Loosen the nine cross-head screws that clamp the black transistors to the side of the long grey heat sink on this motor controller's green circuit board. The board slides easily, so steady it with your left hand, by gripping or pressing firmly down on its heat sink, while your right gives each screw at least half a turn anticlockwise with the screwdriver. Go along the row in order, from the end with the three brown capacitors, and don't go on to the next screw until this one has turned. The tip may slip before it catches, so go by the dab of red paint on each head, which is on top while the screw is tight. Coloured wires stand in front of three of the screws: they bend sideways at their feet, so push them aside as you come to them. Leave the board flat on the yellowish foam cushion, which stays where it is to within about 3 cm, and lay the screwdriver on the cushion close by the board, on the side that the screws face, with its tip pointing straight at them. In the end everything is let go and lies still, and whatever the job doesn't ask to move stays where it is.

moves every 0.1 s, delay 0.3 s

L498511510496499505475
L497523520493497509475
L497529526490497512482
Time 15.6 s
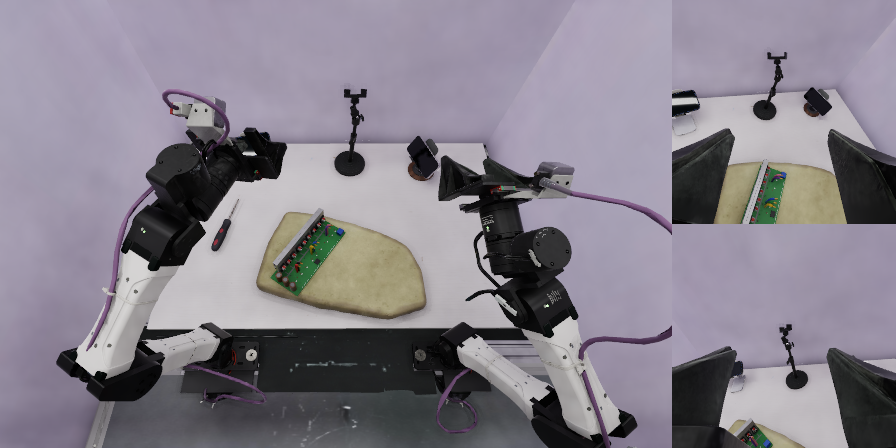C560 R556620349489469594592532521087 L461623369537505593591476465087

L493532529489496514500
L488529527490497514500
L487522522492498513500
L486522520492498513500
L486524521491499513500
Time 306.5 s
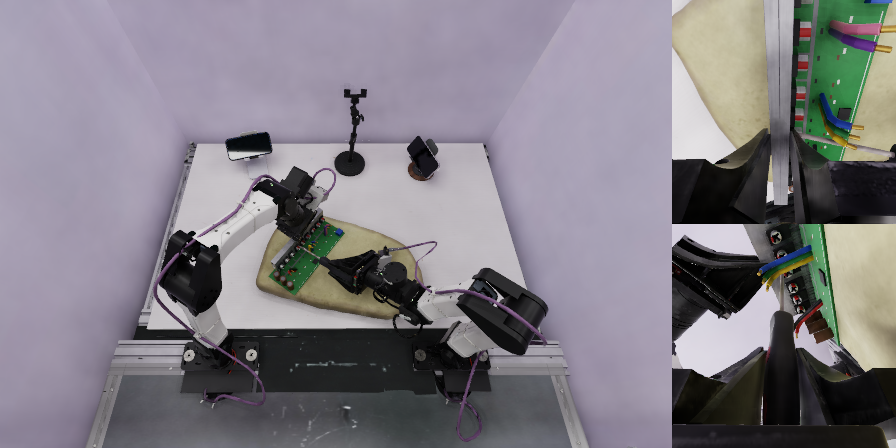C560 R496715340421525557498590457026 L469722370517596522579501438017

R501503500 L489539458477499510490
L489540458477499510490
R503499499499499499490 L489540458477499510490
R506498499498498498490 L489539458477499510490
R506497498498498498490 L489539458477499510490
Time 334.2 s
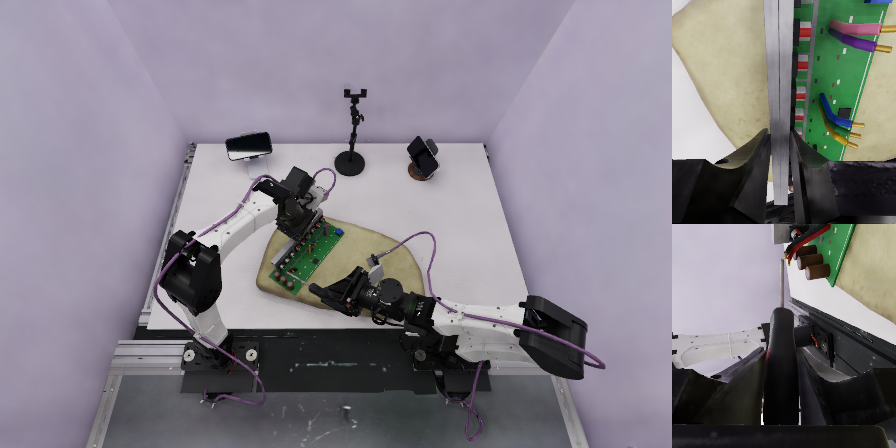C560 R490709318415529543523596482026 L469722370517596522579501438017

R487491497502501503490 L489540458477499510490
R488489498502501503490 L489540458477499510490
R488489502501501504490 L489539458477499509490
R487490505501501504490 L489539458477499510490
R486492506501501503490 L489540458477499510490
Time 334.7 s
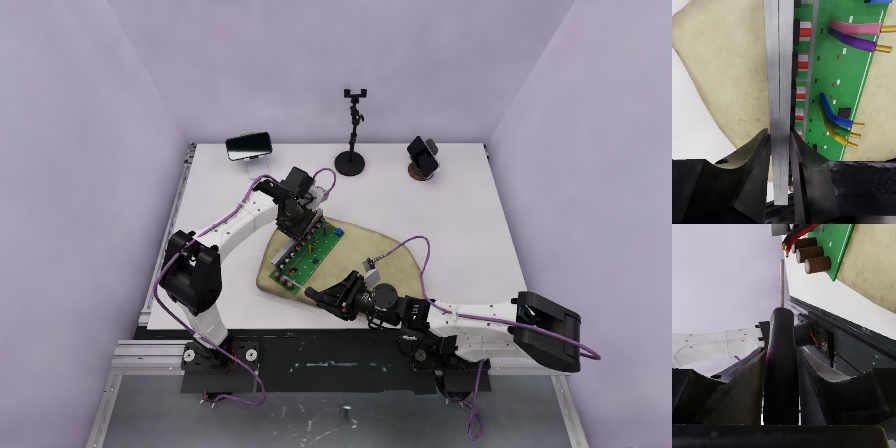C560 R488710316415530543524595482026 L469722370517596522579501438017

R486492505501500503490 L489540458477499510490
R487490505502500504490 L489539458477499510490
R487489505502500504490 L489539458477499509490
R487490506501500504490 L489539458477499510490
R486490507501500503490 L489540458477499510490
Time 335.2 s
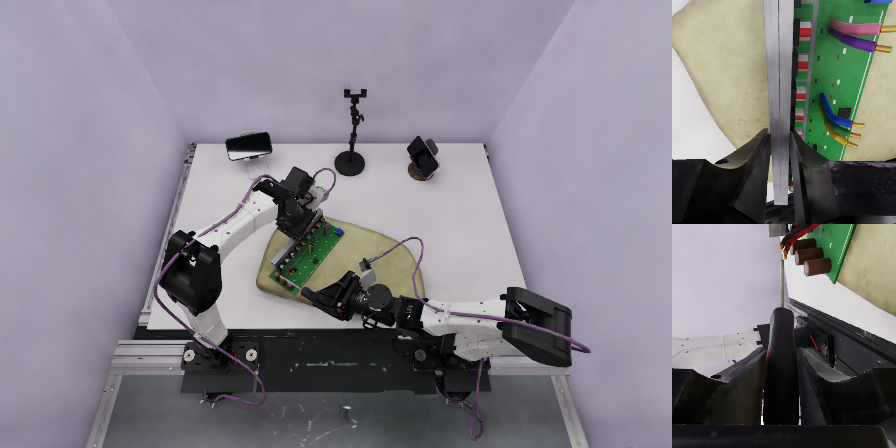C560 R485711317415530544524595482026 L469722370517596522579501438017

R486490508501500504490 L489540458477499510490
R487491508501500503490 L489540458477499510490
R488492508501499503490 L489539458477499510490
R489491509501499503490 L489540458477499510490
R489491511502499504490 L489539459477499509490
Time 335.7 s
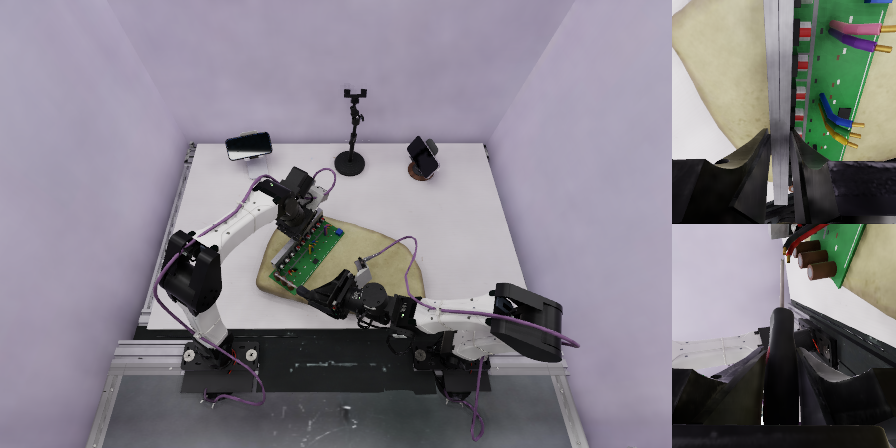C560 R482712318415529544524595482026 L469722370517596522579501438017

R489492511502499503490 L489539458477499509490
R489492509502498503490 L489539458477499510490
R492491509502498503490 L489539458477499510490
R495489509502498503490 L489540458477499510490
R498490509502498503490 L489539458477499509490
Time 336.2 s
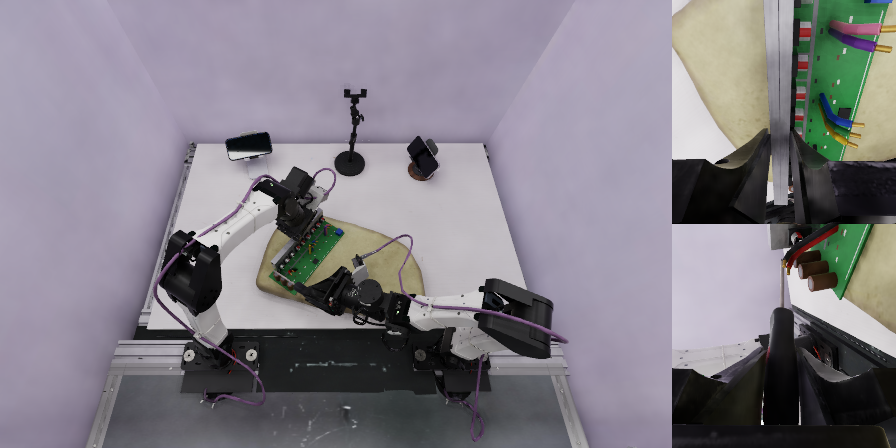C560 R480713321416530545523595481026 L469722370517596522579501438017

R497491506503501502490 L489539458477499510490
R496490504504505501490 L489540458477499510490
R496492503505507500490 L489540458476499510490
R498494506505511500490 L489539458477499510490
R499496508505512500490 L489539458477499509490
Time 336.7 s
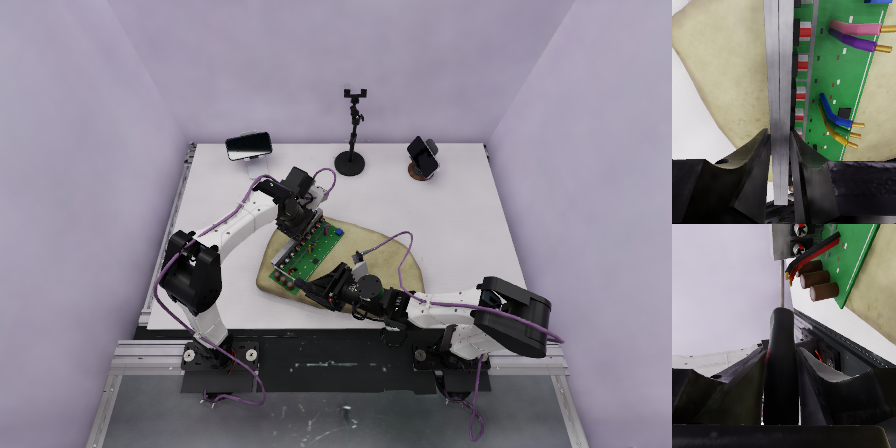C560 R480712323416529546522596481026 L469722370517596522579501438017

R500497510504513500490 L488539458477499510490
R501499512504514500490 L489539458477499510490
R502500515503514500490 L489540458477499510490
R503501516503514500490 L489539458477499510490
R504501517503513500490 L489539458477499509490
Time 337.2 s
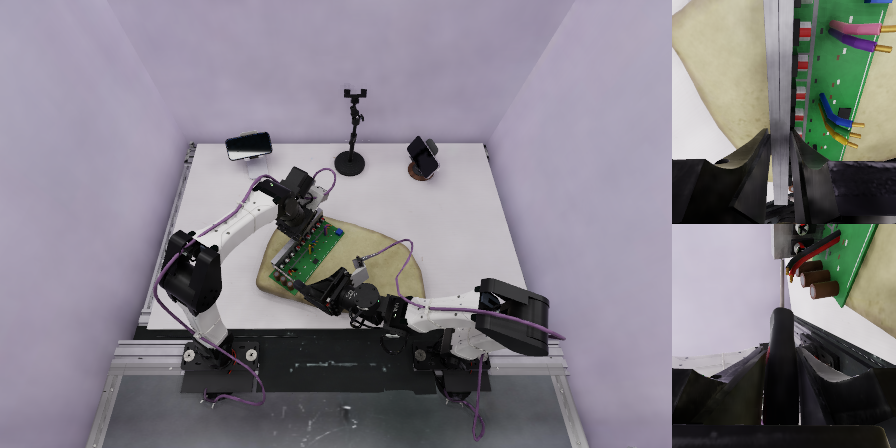C560 R479712321419528552522596483026 L469722370517596522579501438017

R504501517503511499490 L489539458477499509490
R504500517502511499490 L489539458477499509490
R504500517502510499490 L489540458477499510490
R504500517502510499490 L489540458476499510490
R504501517502510499490 L489540458477499510490
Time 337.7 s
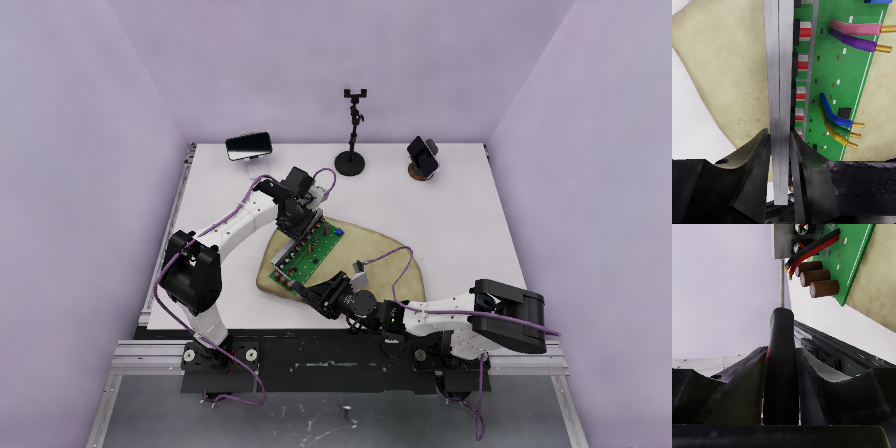C560 R479713320421527555521596483026 L469722370517596522579501438017

R504500517502509499490 L489540458477499510490
R504500514502507499490 L489539458477499510490
R503499509501505499490 L489539458477499510490
R503499507501503500490 L489539458477499509490
R502499505 L489539458477499510490
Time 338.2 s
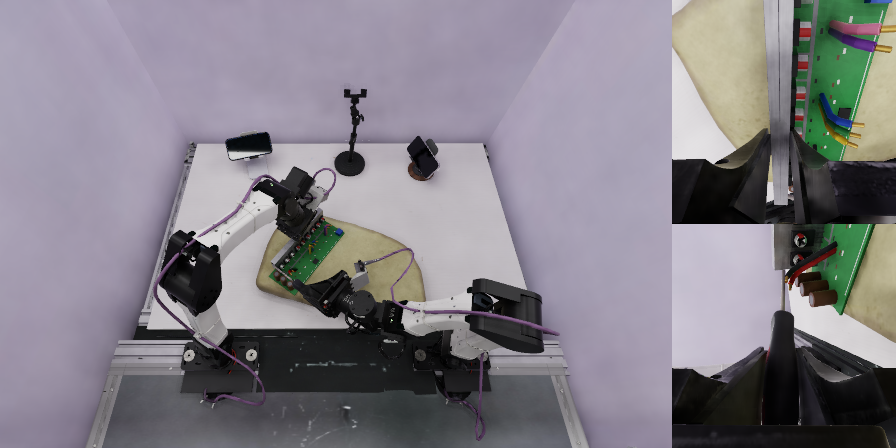C560 R479713322425527560521596483026 L469722370517596522579501438017

R501499503 L489539458477499510490
L489540458477499510490
L489539458477499510490
L489539458477499509490
R499499498 L489539458477499510490
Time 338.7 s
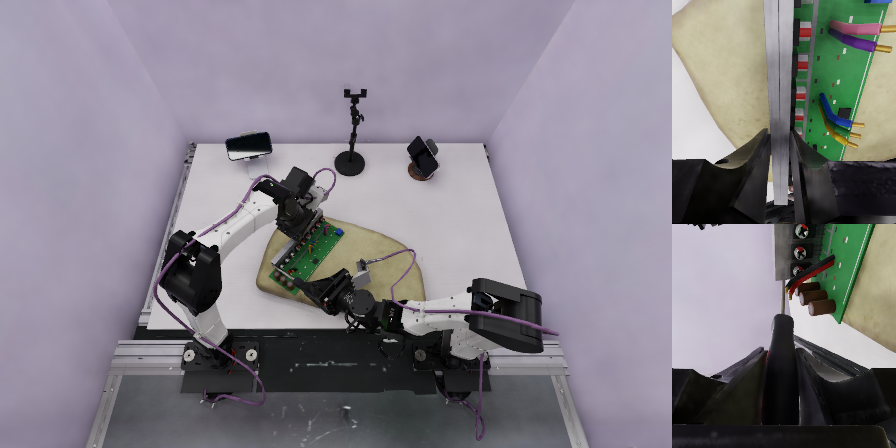C560 R480713324427527563521596483026 L469722370517596522579501438017

R499499498 L489539458477499510490
R499499498 L489540458477499510490
R499499498 L489539458477499510490
R499499498 L489539458477499509490
R499499498 L489539458477499509490
R499500498 L489539458477499510490
R499499498 L489540458477499510490
R499499498 L489540458477499510490
L489540458477499510490
L489540458477499510490
R498499496 L489540458477499510490
R498498493500500500490 L489539458477499510490
R497497490 L489539458477499510490
R497496488500501500490 L489539458477499510490
R497495488 L489539458477499510490
R497495488500501501490 L489539458477499510490
R499495487501500500490 L489540458477499510490
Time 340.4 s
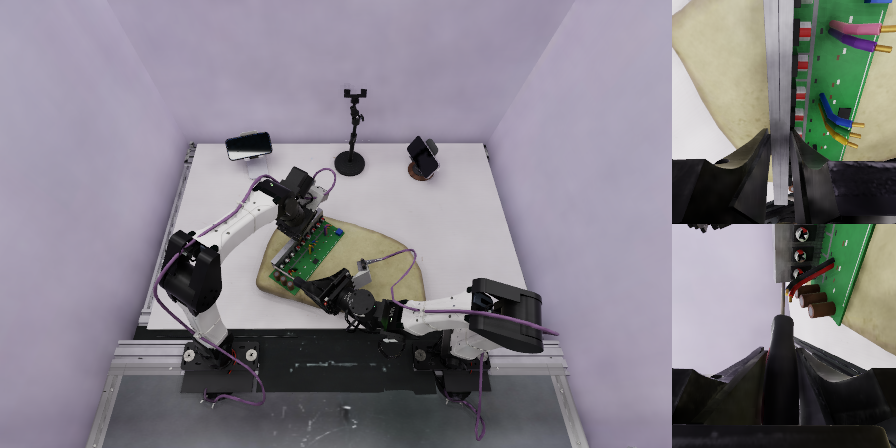C560 R480713324428526564521596484026 L469722370517596522579501438017

R501495486502498498490 L489539458477499510490
R503494486502497497490 L489539458477499509490
R504494485503496496490 L489539459477499509490
R505495484504496495490 L489539458477499510490
R505499483504495494490 L489540458477499510490
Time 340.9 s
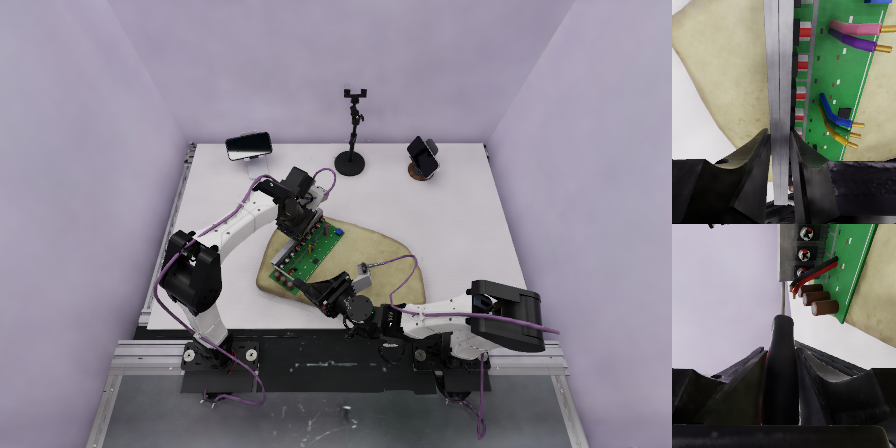C560 R480711323430524567520597486026 L469722370517596522579501438017

R505503482504495493490 L489539458477499510490
R507505483504494492490 L489539458477499510490
R509507484504494492490 L489539458477499510490
R511509485504494491490 L489539458477499510490
R512511485505493490490 L489539458477499509490
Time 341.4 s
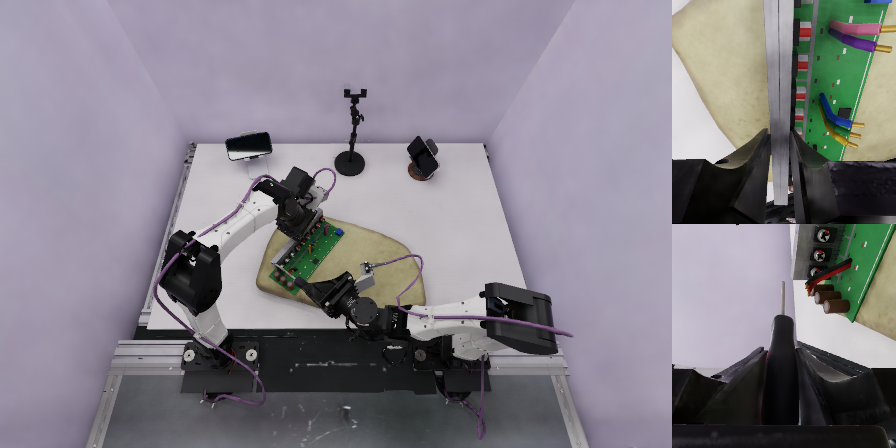C560 R481707321430521568521597492026 L469722370517596522579501438017

R512514485505493489490 L489539458477499510490
R512515484505493488490 L489539458477499510490
R512515484505493489490 L489540458477499510490
R511516485504493489490 L489539458477499510490
R510517487503493489490 L489539458477499509490
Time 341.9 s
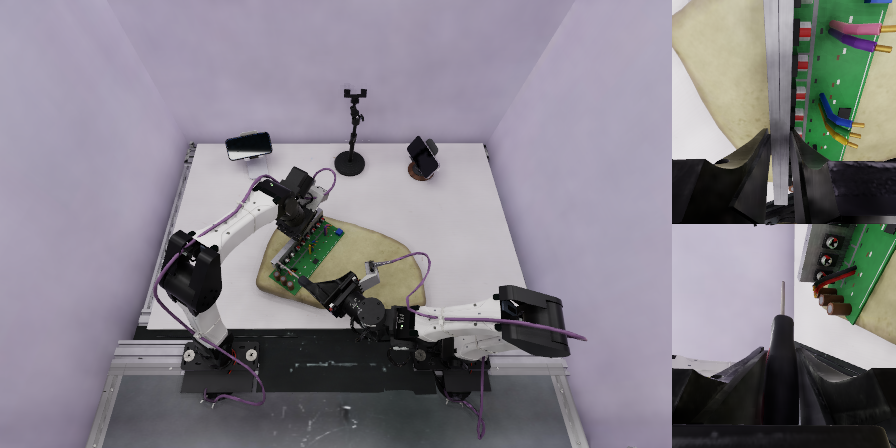C560 R484705321430519569525597499026 L469722370517596522579501438017

R509517490503493489490 L489539458477499510490
R510517492503493489490 L489539458477499510490
R510518493503492490490 L489540458477499510490
R510518493503492490490 L489540458477499510490
R509518493503492490490 L489539458477499510490
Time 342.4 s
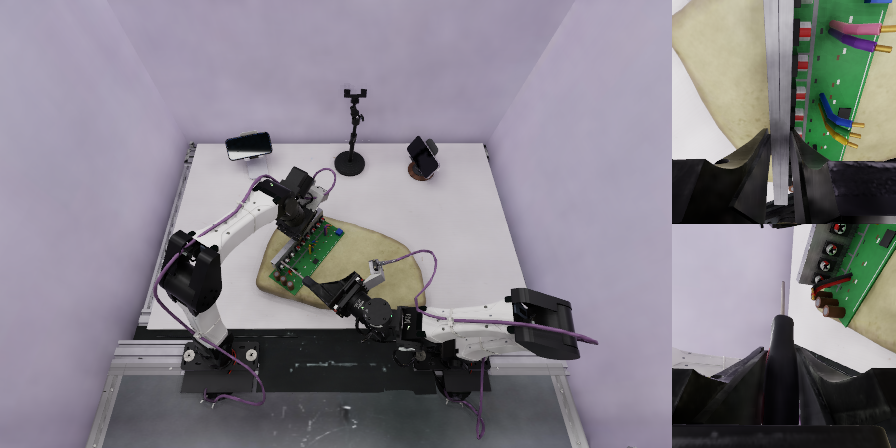C560 R487704321430518569530595505026 L469722370517596522579501438017

R508517491503491490490 L489539458477499510490
R508516492503491490490 L489539458477499510490
R508517492503491490490 L489539458477499509490
R507517492503491490490 L489539458477499510490
R506518492503491490490 L489539458477499510490
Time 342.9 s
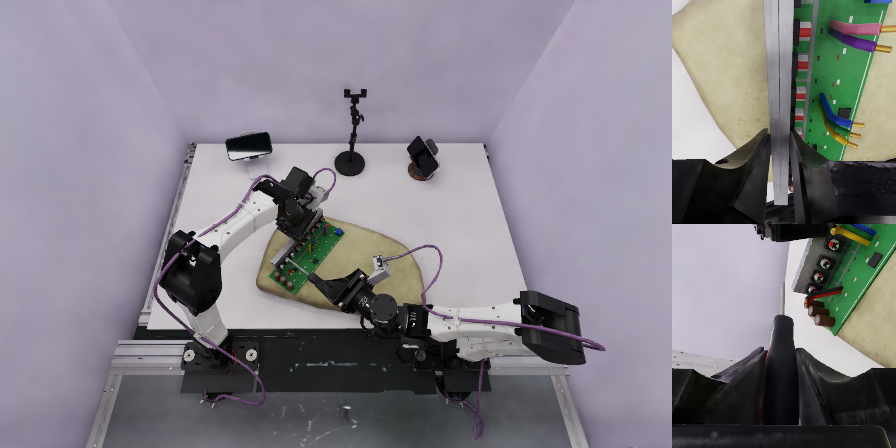C560 R491704323430517570535593511026 L469722370517596522579501438017

R506519492503491489490 L489540458477499510490
R507518492503491490490 L489539458477499510490
R507518492503490490490 L489539458477499510490
R507517492503490490490 L489539458477499510490
R506517492503490490490 L489539458477499510490
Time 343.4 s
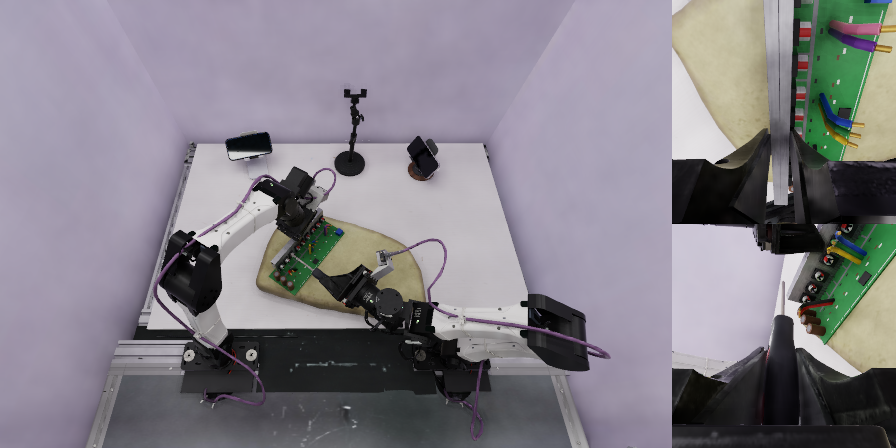C560 R493704326430517570539590517026 L469722370517596522579501438017

R505517491503490490490 L489539458477499510490
R504518489502490491490 L489539458477499510490
R504519489502490491490 L489539458477499510490
R504519490502490491490 L489539458477499510490
R504519491502491491490 L489539458477499510490
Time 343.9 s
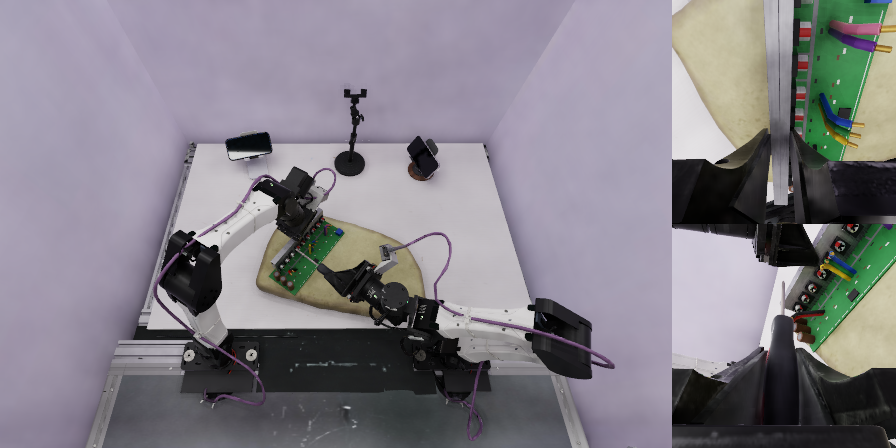C560 R496704330430516570544587524026 L469722370517596522579501438017

R504517492503491491490 L489539458477499510490
R504517491503490491490 L489539458477499510490
R505516491503490492490 L489539458477499510490
R505516491503490492490 L489539458477499510490
R504516490503490492490 L489540458477499510490
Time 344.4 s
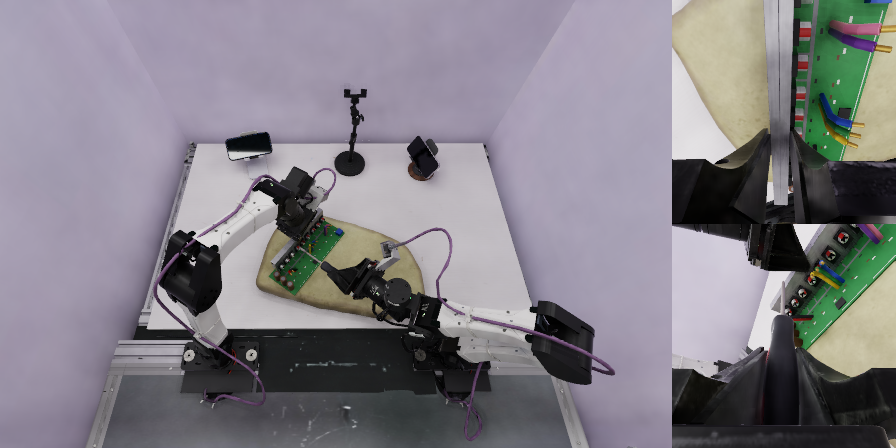C560 R498706332430517570549582529026 L469722370517596522579501438017

R502516489504490492490 L489540458477499510490
R502517489504490492490 L489539458477499510490
R502517489505489492490 L489539458477499509490
R502516490506490492490 L489539458477499509490
R502515490506489493490 L489539458477499510490
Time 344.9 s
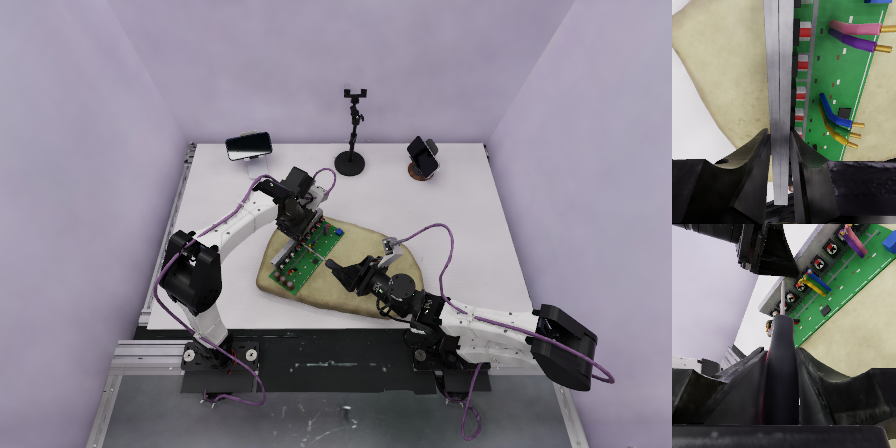C560 R501708334430518569554577535026 L469722370517596522579501438017

R500515489506489493490 L489539458477499510490
R500516490506489492490 L489539458477499510490
R499517490507489491490 L489539458477499510490
R498518489508489490490 L489539458477499510490
R498518489507489491490 L489539458477499510490
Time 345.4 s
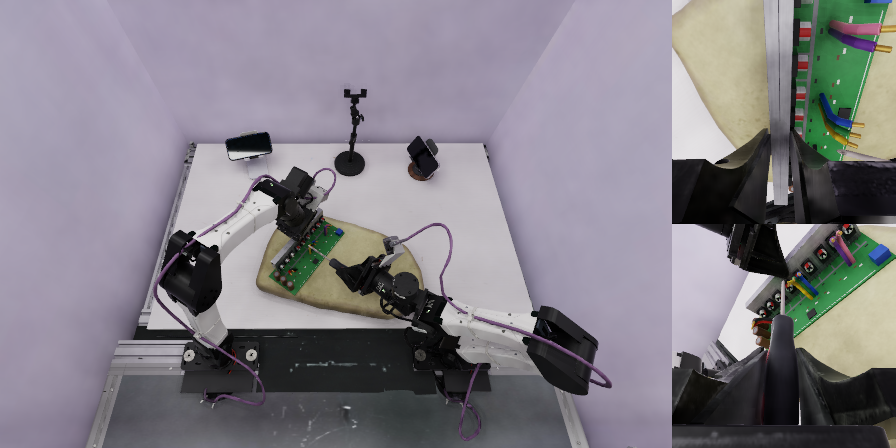C560 R504710336429517569558569542026 L469722370517596522579501438017

R498519490501492495490 L489539458477499510490
R497519491494494500490 L489539458477499510490
R495518491486496506490 L489539458477499510490
R494517492481498510490 L489539458477499510490
R493514491483497509490 L489539458477499510490
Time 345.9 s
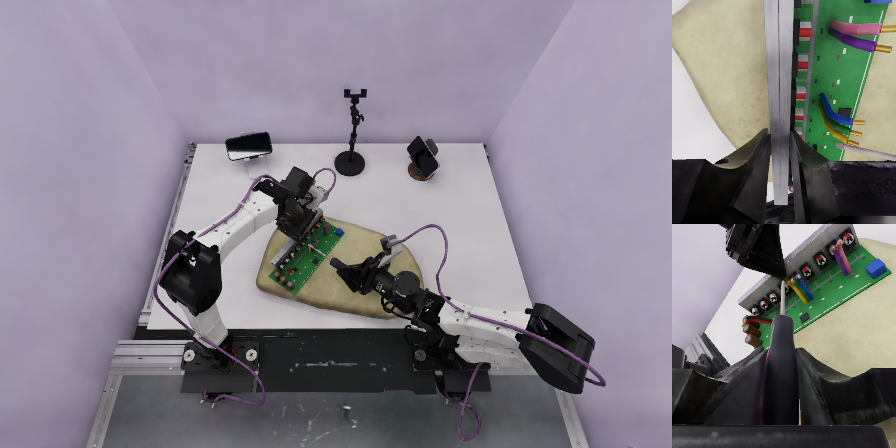C560 R504712338428516568560562550026 L469722370517596522579501438017

R493511491488496507490 L489540458477499510490
R493509490492495504490 L488539458477499510490
R492508490494494502490 L489539458477499510490
R492507489495494502490 L489539458477499509490
R492506490496494501490 L489539458477499510490
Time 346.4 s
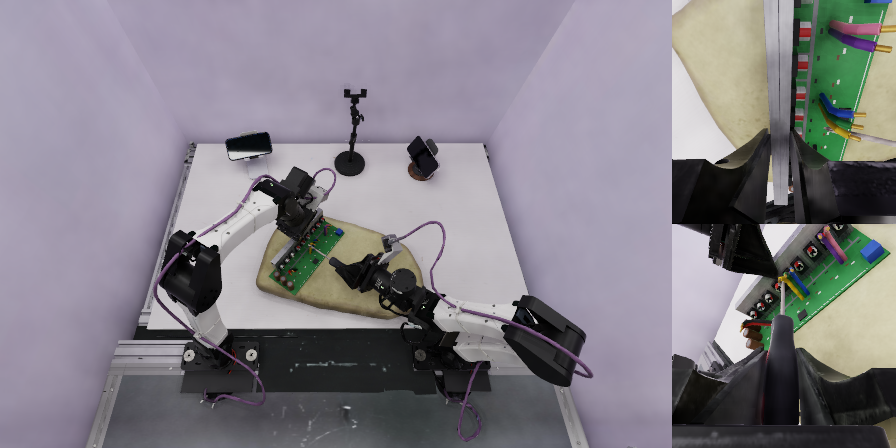C560 R503715339429519568556573539026 L469722370517596522579501438017

R493504490497494501490 L489539458477499510490
R493503489497494501490 L489539458477499510490
R493502489497494502490 L489539458477499510490
R493502489497494502490 L489539458477499510490
R493502489497493501490 L489539458477499510490
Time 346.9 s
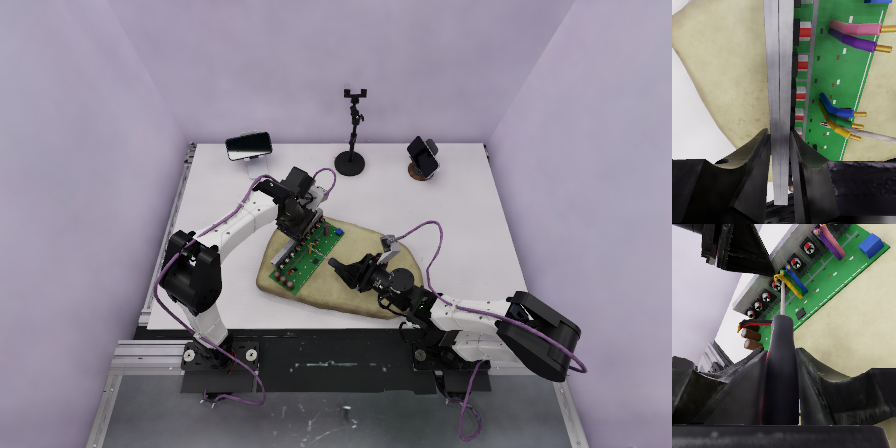C560 R503716340429520568557573538026 L469722370517596522579501438017

R494502490498494501490 L489539458477499510490
R496502491498495500490 L489539458477499510490
R498502494499497500490 L489539458477499510490
R499502497 L488539458477499510490
R501502499 L489539458477499510490
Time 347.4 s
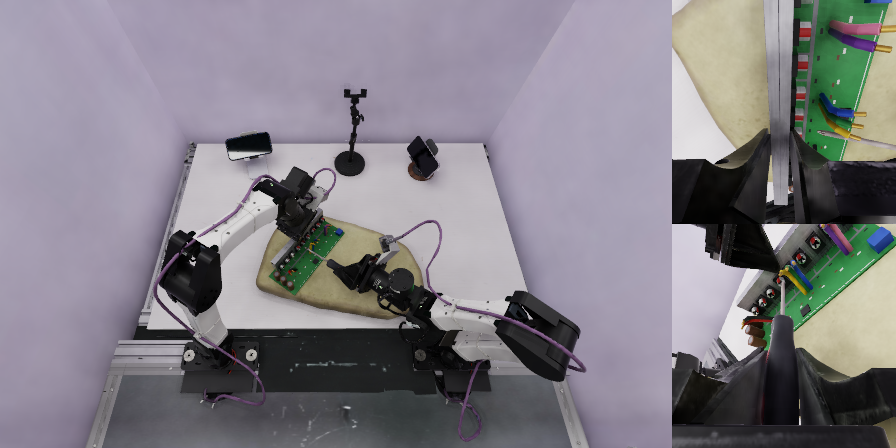C560 R502716338426520565554575539026 L469722370517596522579501438017

R501502500 L489539458477499510490
R501502500 L489539458477499510490
R501502500 L488539458477499510490
R501502500 L488539458477499510490
R501502500 L489539458477499510490
R501502500 L489539458477499510490
R501502500 L489539458477499510490
R501502499 L489540458477499510490
R501502499 L489539458477499510490
R501502499 L489539458477499510490
R501502499 L489539458477499509490
L488539458477499510490
L489539458477499510490
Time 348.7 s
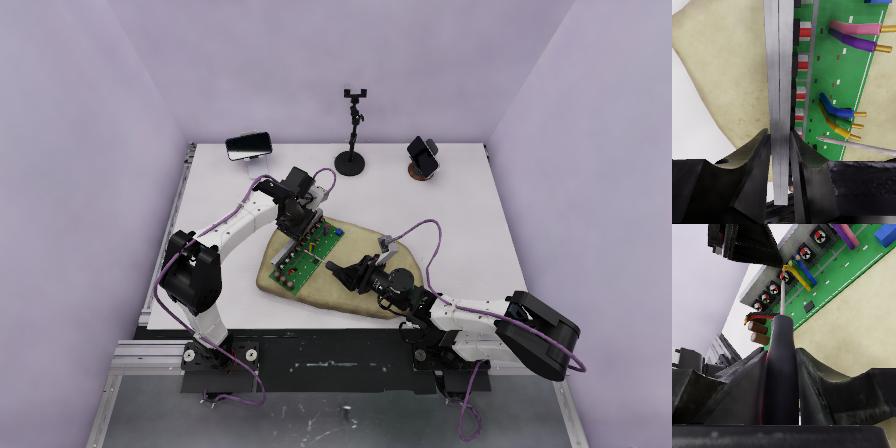C560 R501716337426520564553575539026 L469722370517596522579501438017

L489539458477499510490
L489539458477499510490
R500499501509497494490 L489539458477499510490
R500498501518494487490 L489539458477499510490
R500498501527491481490 L489539458477499510490
R499496501532489478490 L489539458477499510490
R498494500543485470490 L489539458477499510490
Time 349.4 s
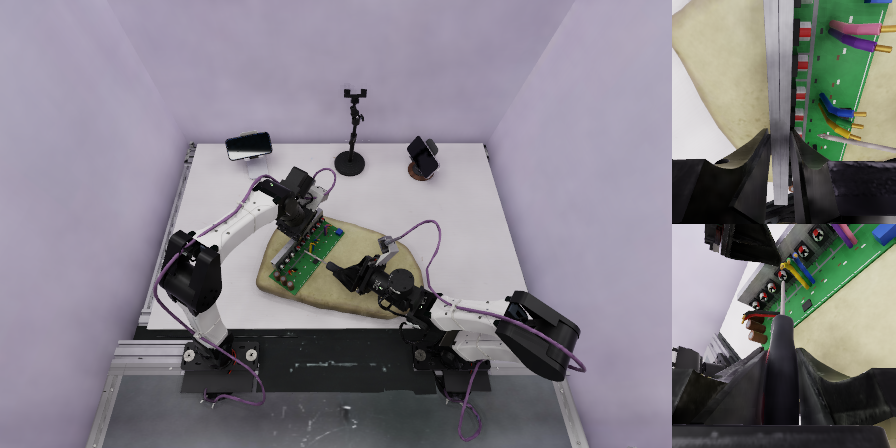C560 R502717338426520564556571542026 L469722370517596522579501438017

R497492500553481463490 L489539458477499510490
R496490500562478457490 L489539458477499510490
R496488502566477454490 L489539458477499510490
R494487503557481461490 L488539458477499510490
R492486503546485469490 L488539458477499510490
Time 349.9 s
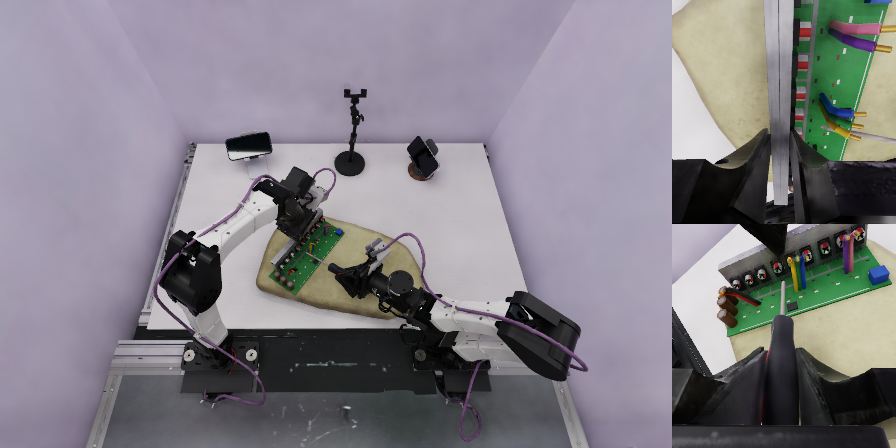C560 R503719338422520560563522575026 L469722370517596522579501438017

R493485504512497494490 L489539458477499510490
R495486506482507515490 L489539458477499510490
R497487508459515532490 L489539458477499510490
R497486507445519542490 L488539458477499510490
R497486507439521547490 L489539458477499510490
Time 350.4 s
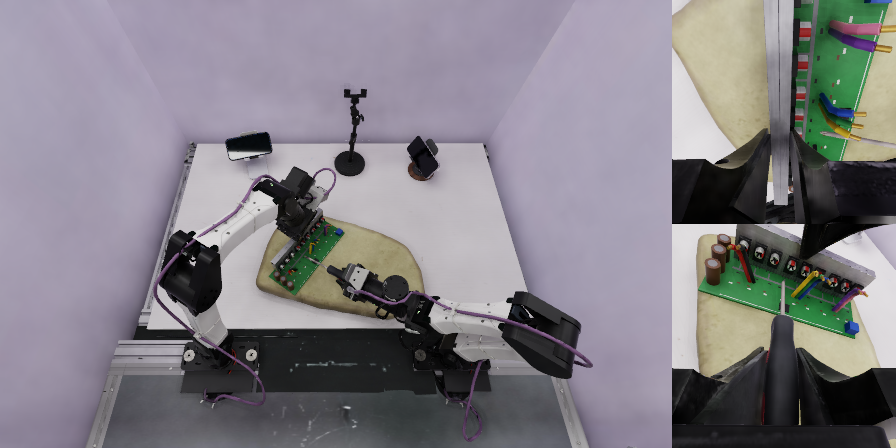C560 R503719337419522554548474584026 L469722370517596522579501438017

R496485504436522550490 L489540458477499510490
R493487505446517543490 L489539458477499510490
R492490506457513535490 L489539458477499510490
R492493506473507523490 L489539458477499510490
R491493506485504515490 L489539458477499510490
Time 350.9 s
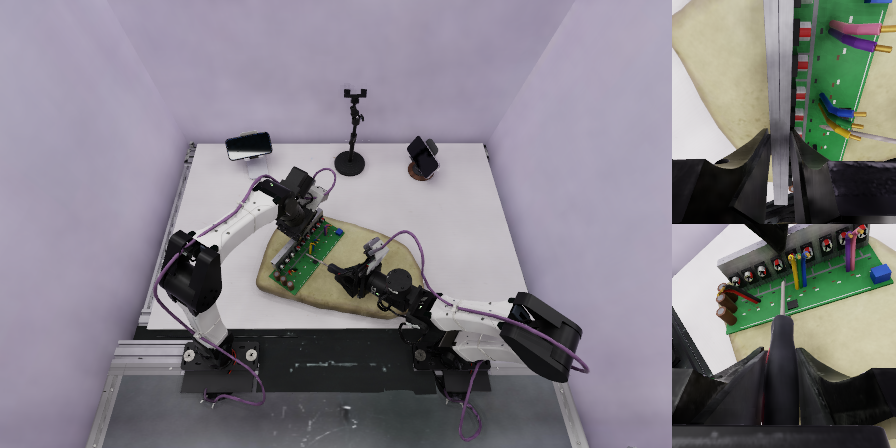C560 R502718338424523561562552558026 L469722370517596522579501438017

R491489506494501510490 L489539458477499510490
R492488507498501507490 L489539458477499510490
R492488507500500505490 L488539458477499510490
R492487508501500505490 L488539458477499510490
R492487508502500504490 L488539458477499510490
